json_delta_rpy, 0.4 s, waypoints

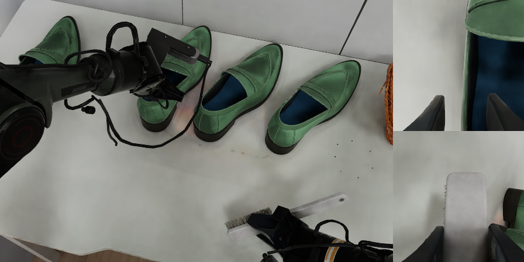R 216 -67 71, 30 79 -53, 24 48 85, 31. L 456 211 83, 44 20 -88, -10 -96 -27, 29. Camera 11 -3 763, 47 11 -88, 23 -97 0

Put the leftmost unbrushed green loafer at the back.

{"right": {"rotation": {"roll": 0.0, "pitch": -0.1, "yaw": 0.1}, "grip": 0.00}, "left": {"position": {"x": 14.0, "y": 1.8, "z": -9.8}, "rotation": {"roll": -0.4, "pitch": -1.6, "yaw": -0.5}, "grip": 0.25}}
